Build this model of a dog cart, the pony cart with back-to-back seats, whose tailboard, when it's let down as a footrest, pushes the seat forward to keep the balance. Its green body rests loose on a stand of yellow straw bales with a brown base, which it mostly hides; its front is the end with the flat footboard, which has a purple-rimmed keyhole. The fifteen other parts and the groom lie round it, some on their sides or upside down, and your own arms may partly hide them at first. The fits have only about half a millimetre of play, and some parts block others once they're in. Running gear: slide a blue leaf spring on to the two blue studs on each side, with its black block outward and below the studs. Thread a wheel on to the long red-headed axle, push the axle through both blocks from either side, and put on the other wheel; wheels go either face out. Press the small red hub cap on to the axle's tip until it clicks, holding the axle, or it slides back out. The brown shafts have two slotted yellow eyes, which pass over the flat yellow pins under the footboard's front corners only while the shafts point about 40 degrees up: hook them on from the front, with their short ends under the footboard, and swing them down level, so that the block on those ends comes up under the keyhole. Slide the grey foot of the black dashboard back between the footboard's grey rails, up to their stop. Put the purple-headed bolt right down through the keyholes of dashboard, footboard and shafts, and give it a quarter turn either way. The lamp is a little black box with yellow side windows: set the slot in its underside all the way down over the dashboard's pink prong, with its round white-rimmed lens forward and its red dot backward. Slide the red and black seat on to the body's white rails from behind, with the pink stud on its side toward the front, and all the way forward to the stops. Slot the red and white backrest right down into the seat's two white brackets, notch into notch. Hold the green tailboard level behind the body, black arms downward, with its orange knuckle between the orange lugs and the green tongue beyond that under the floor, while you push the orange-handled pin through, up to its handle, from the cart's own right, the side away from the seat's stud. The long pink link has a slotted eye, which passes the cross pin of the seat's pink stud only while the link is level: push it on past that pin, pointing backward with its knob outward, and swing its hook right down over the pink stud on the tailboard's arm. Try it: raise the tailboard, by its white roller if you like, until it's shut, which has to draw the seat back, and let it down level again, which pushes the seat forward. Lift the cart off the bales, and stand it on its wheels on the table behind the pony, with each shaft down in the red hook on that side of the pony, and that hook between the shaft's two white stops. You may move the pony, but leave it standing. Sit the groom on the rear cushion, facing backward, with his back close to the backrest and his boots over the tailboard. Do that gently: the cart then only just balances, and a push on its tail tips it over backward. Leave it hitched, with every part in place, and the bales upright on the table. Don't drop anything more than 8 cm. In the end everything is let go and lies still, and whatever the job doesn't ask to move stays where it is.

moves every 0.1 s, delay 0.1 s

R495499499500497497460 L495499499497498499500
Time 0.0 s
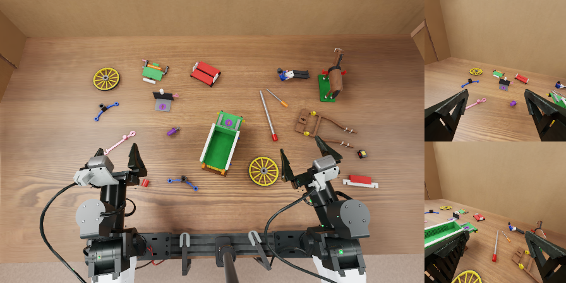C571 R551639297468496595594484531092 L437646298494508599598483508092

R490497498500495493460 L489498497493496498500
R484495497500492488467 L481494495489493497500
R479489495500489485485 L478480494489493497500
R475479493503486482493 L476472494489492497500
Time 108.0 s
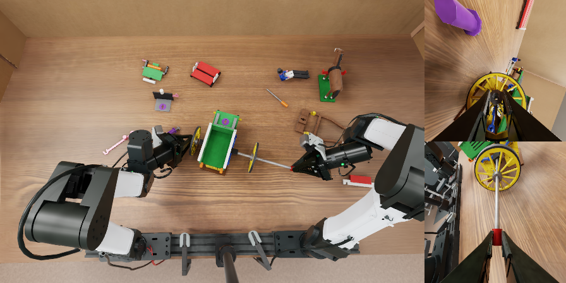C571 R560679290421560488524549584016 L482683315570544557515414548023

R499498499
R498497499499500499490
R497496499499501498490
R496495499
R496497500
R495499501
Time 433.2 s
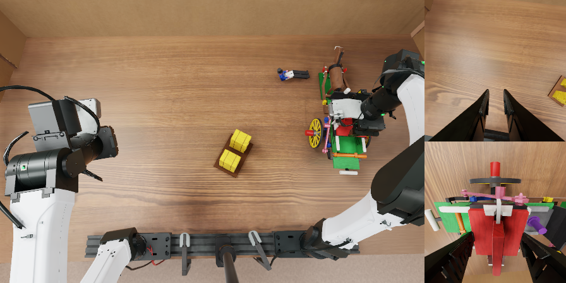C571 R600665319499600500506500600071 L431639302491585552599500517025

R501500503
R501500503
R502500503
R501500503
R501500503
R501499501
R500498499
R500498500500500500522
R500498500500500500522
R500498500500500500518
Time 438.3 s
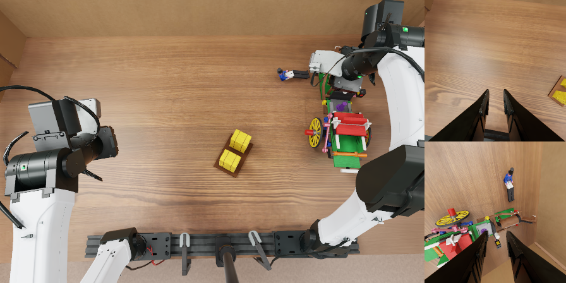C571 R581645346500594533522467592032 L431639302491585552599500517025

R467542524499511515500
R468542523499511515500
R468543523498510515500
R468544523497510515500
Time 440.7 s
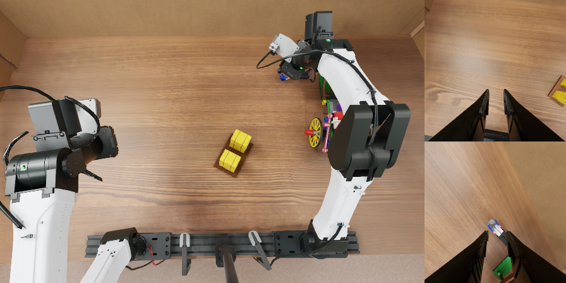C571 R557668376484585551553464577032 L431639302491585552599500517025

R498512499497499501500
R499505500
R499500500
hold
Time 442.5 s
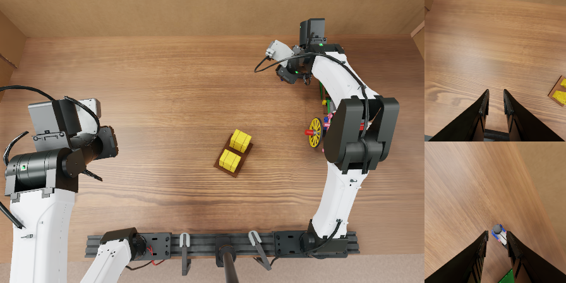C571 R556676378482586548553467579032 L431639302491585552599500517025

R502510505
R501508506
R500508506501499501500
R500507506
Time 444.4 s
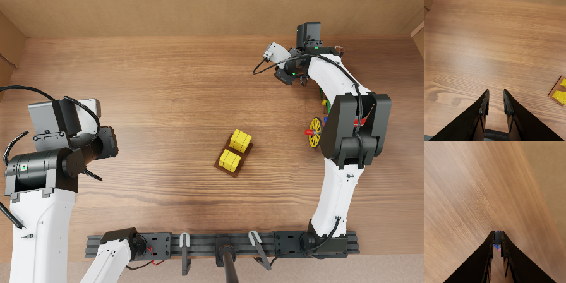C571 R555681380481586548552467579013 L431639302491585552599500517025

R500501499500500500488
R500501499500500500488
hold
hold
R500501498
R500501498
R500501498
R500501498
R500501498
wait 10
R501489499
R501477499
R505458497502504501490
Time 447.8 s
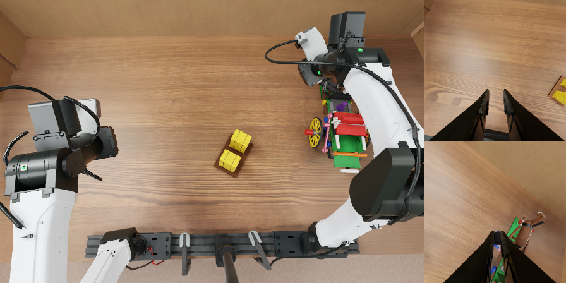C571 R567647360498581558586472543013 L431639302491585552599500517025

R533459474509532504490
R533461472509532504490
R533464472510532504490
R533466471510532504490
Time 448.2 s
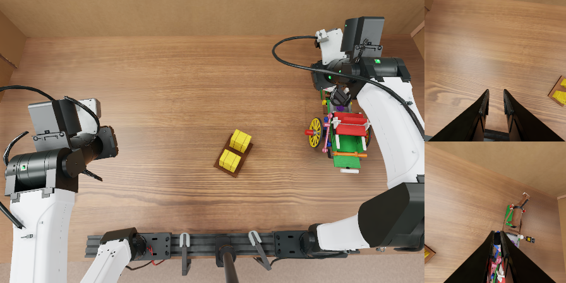C571 R573640352508579560594474521013 L431639302491585552599500517025

R533468470509532504490
R534469471510533504490
R534471471510533504490
R534473470510533503490
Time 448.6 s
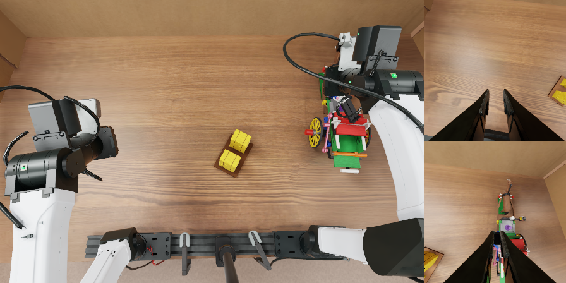C571 R581634341522578559597480490013 L431639302491585552599500517025

R533476469510532503490
R533477469510532503490
R533481469510532503490
R533483469511533502490
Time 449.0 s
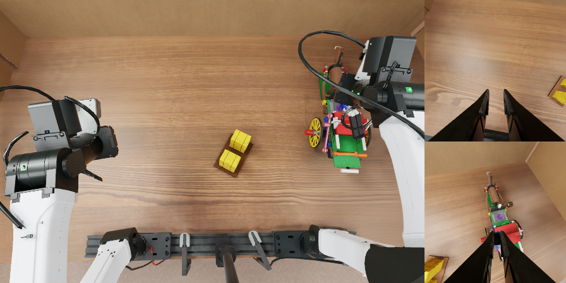C571 R588631331534577554592485464013 L431639302491585552599500517025

R533490469510533502490
R533495470510533502490
R529504479509528501490
R524509487509523500490
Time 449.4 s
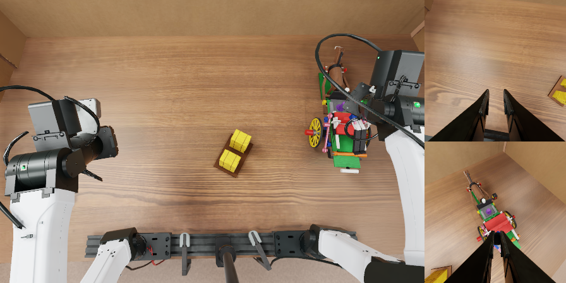C571 R595632323543577547581491442013 L431639302491585552599500517025

R520510494508518498490
R518505495507515498490
R515500498506512497490
R513497501506509496490
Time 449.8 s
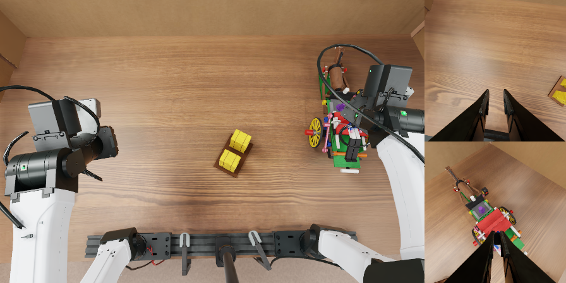C571 R599641320547577542571495430013 L431639302491585552599500517025

R512496503505507496490
R511496503504506496490
R510495504504505496490
R510497504503505496490
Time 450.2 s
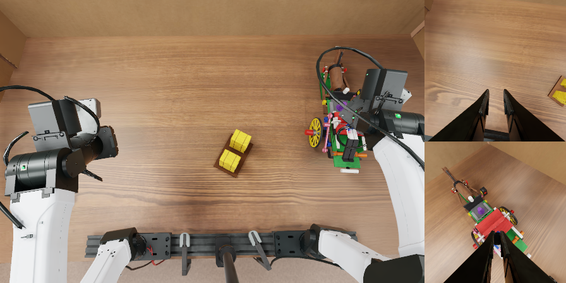C571 R600644320548576543569497427013 L431639302491585552599500517025

R510498504503505496490
R510497504502505496490
R509496503502505496490
R509494503502505496490
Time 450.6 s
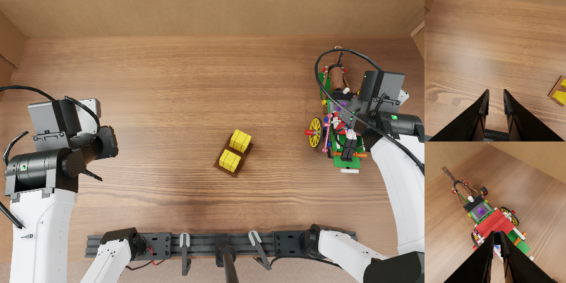C571 R600645321548576543569497427013 L431639302491585552599500517025

R509492503502505496490
R510492503502505496490
R509492503502505496490
R508491503503504496490
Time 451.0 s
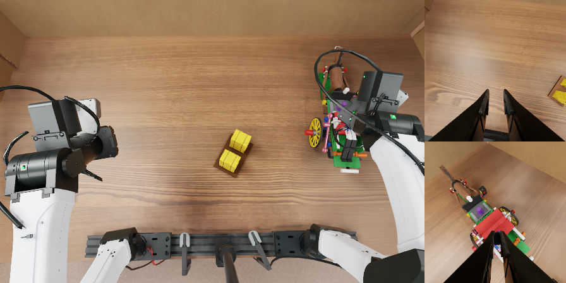C571 R600646321550576542568496426013 L431639302491585552599500517025

R506490503503503497490
R504491503502502498490
R502493503
R501493503
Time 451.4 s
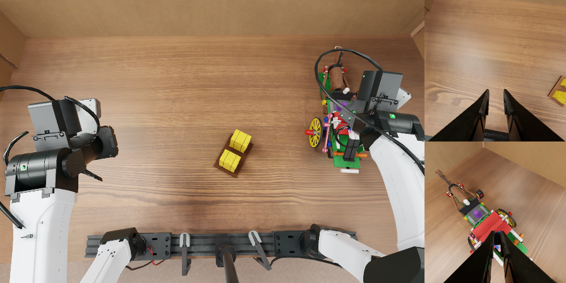C571 R602645321553574541565495424013 L431639302491585552599500517025

R500495503
R500497502
hold
hold
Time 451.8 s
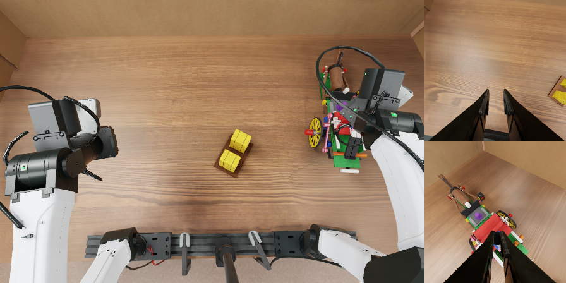C571 R602644322554573542565496424013 L431639302491585552599500517025

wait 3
R500502500499501500490
R501504500
R502506500
R502507500
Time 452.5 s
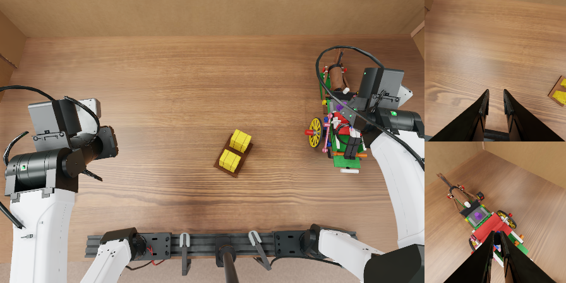C571 R602644322553574541565495424013 L431639302491585552599500517025

R502509500
R502512499
R501514498
R501516497
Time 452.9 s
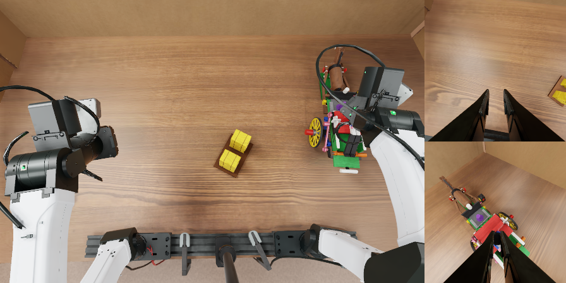C571 R603644323554573543565497424013 L431639302491585552599500517025

R501516497
R500516497
R500516496
R500515497
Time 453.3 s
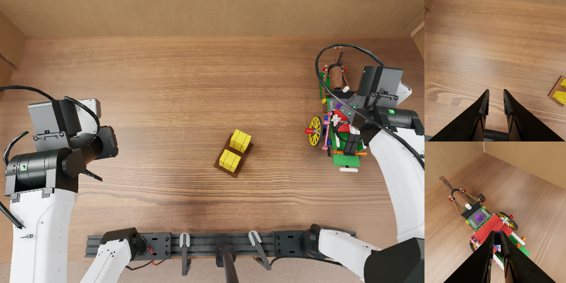C571 R603645324554573543565497424013 L431639302491585552599500517025

R499515497
R499514497
R499513497
R499512496
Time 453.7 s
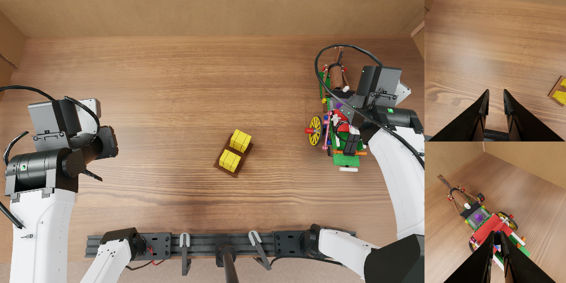C571 R603645324554573542564496424013 L431639302491585552599500517025

R499512496
R499512496
R499511496
R499508496
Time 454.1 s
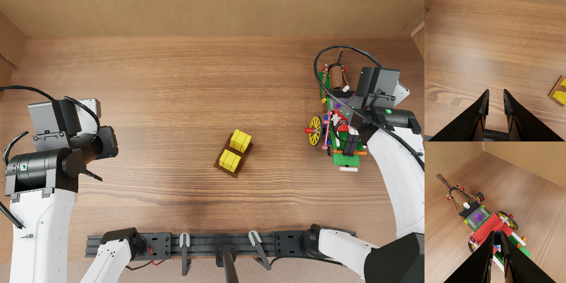C571 R603647324554573542564496423013 L431639302491585552599500517025

R499505498
R499504498
R499504498
R499504498
R499504498
R500504499
R501505500499499500490
R501505500
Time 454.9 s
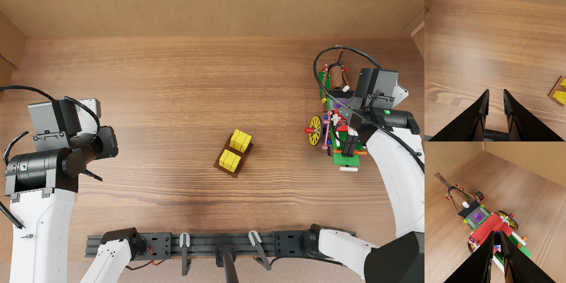C571 R603647324554573542564496423013 L431639302491585552599500517025

R500506499
R500506497497498500490
R500506497497498500490
R500506497497499500490
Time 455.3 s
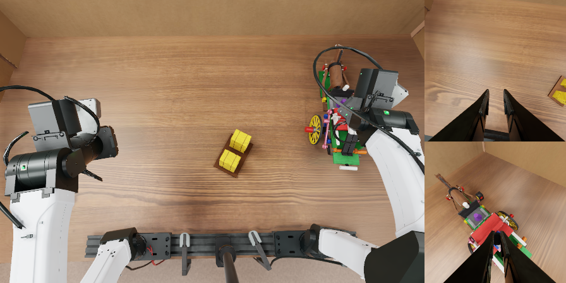C571 R603647325555572543564497423013 L431639302491585552599500517025

R500506497497499500490
R500506497497499500490
R500506497497499500490
R500506497497499500490
R500506497497499500490
R500504498
R499503499
R499504499
R499504499
R499505499
R499505499
R500505499
R500505499
R499505499
R499505499
R500505499
R500505499
R500505499
R499505499
R500502499
R500498499
R500498499
R500497500
R500497500
R500497500
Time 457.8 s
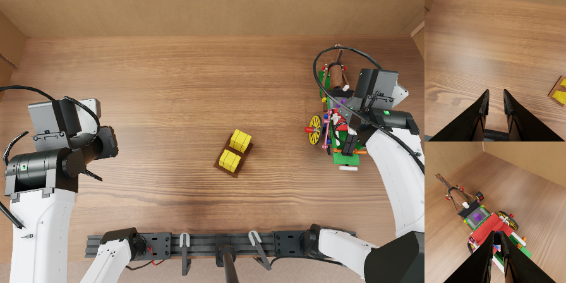C571 R603647325555572542564497423013 L431639302491585552599500517025

R500498499
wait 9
R500497500
R500495500
R500494500
R500493501
R500493502
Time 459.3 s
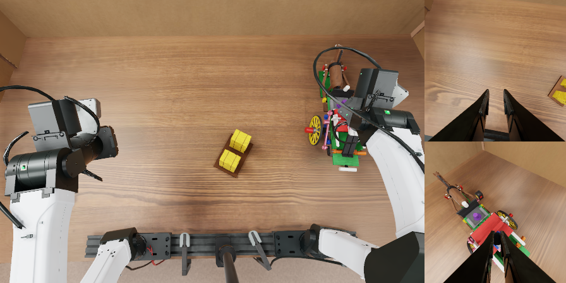C571 R603647324555573541564496423013 L431639302491585552599500517025

R500493502
R500494502
R500494502
R500495502
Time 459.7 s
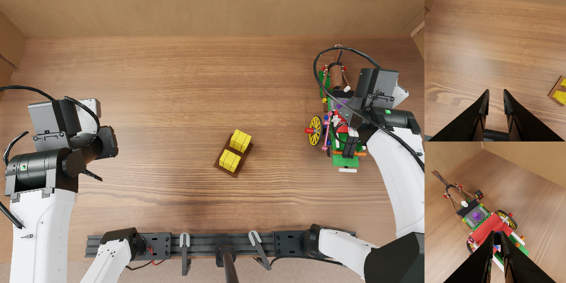C571 R603647323555573540564495423013 L431639302491585552599500517025

R500496502
R500496502
R500496502
R500496502
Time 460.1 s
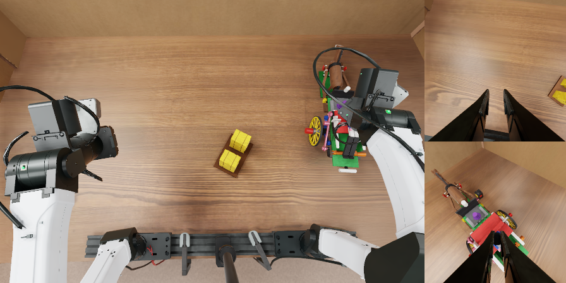C571 R603647323554574540564494424013 L431639302491585552599500517025

R500496502
R500496502
R500496502
R500497502
R500497502
R500497501
R500497501
R500497501
R501497501
R501497501
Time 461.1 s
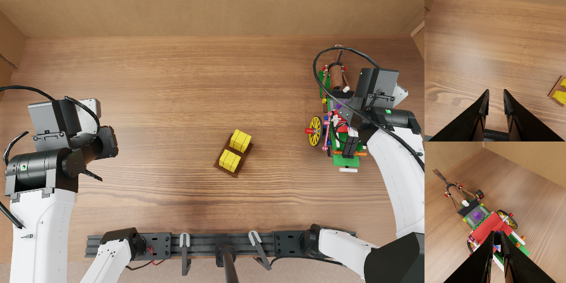C571 R603647323554574541565494424013 L431639302491585552599500517025

R501497500
R501497500
R501498500
R501498500
R501498500
R501498500
R501498500
R501498500
R501498500
R501498500
hold
R501499499
R501500498
R501501498
R500503498
R500506497
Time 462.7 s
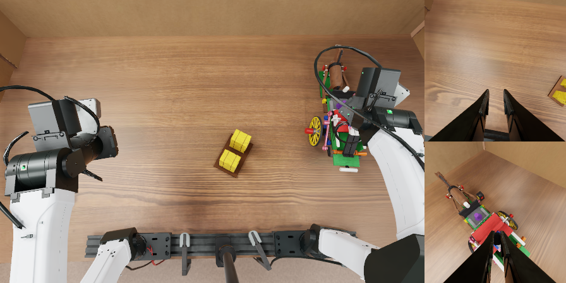C571 R603646324554573542565496424013 L431639302491585552599500517025

R500507497
R500508497
R500510496
R500511495
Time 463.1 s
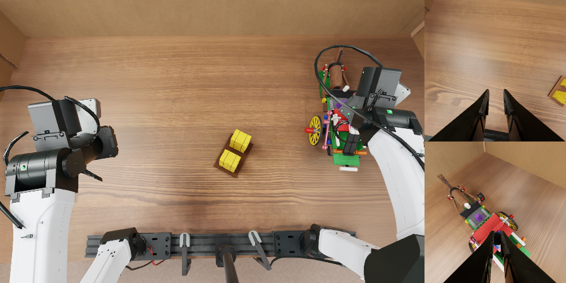C571 R603646325554572543565497424013 L431639302491585552599500517025

R499511494
R499512493
R499512494
R499512493
R499512493
R499512494
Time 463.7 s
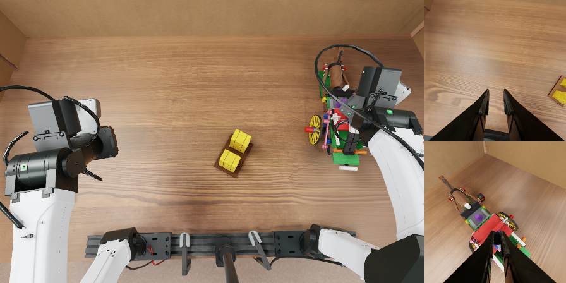C571 R603646325554572543565497424013 L431639302491585552599500517025

R499509495
R500506497
R500504498
R500504498
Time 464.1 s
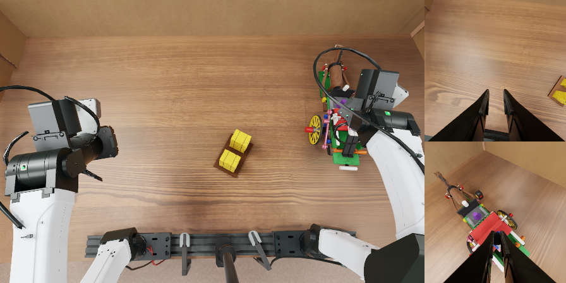C571 R603647324554573542565496424013 L431639302491585552599500517025

R500504498
R500504498
R500504498
R500504498
R500504499
R500503499
R500503499
R500503499
R500503499
R500503499
R500503499
R500503499
R500503499
R500503499
R500501500
R500498500
R500498501
R500496502
R500496503
R500496503
R500496504
R500496504
R500496504
R500496504
R500496504
R500496504
R500496504
R500496504
R500496504
R500496504
R500496504
R500495504
R500495504
R500495505
R500495505
R500495505
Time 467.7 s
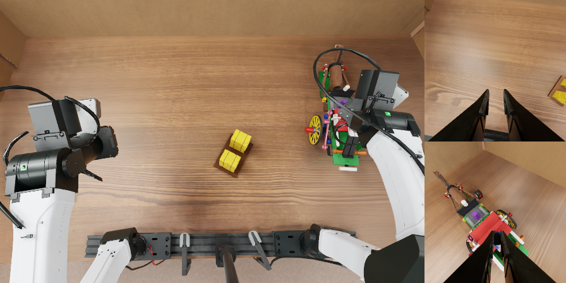C571 R603647323554573542565496424013 L431639302491585552599500517025

R500495505
R500496505
R500496505
R500496505
R500496505
R500496505
R500496505
R500496505
R500496505
R500496505
R500496505
R500496505
R500494505
R500491505
R500491505
R500490507
R500491507
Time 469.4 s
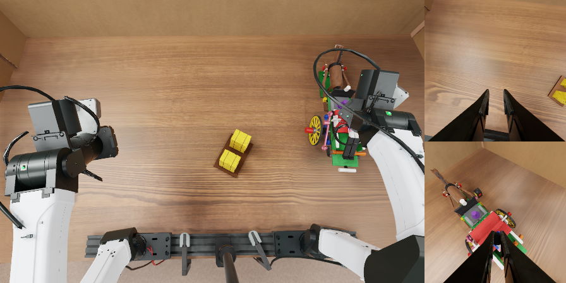C571 R603647322554574540564494424013 L431639302491585552599500517025

R500491508503500500490
R500492508503500500490
R500492508503500500490
R500493508503500500490
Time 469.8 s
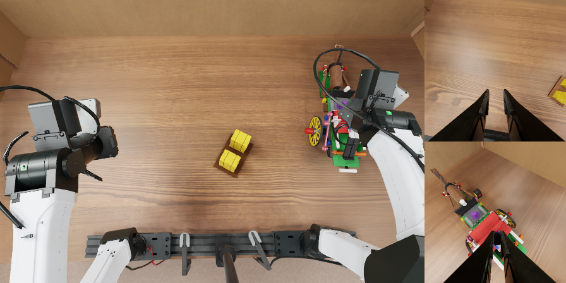C571 R603647323554574540564494424013 L431639302491585552599500517025

R499495507503500500490
R499496505503500500490
R499497504503500500490
R499497504
